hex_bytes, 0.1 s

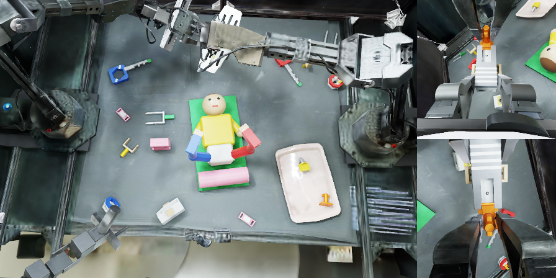R 53 711 461, 14 86 49, 43 -49 76, 12. L 3 742 507, 87 48 -14, -40 50 -77, 31. Camera 909, 1 96 28, 100 -1 0

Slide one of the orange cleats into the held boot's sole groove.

81880580A800800800FFF800800800800800800FFF
